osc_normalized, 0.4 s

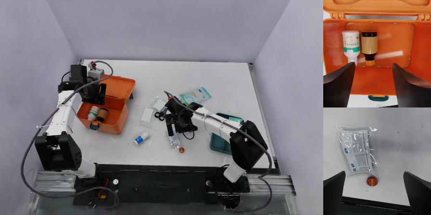R 237 -91 71, 29 6 -96, 23 -97 1, 86. L 347 318 178, 52 -10 -85, -19 -98 0, 56. Camera -165 0 978, 51 1 -86, 2 -100 0

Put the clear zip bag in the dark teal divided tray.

[-0.007, 0.069, -0.034, 0.005, 0.002, 0.023, -1.00, 0.000, 0.000, 0.000, 0.000, 0.000, 0.000, -0.29]
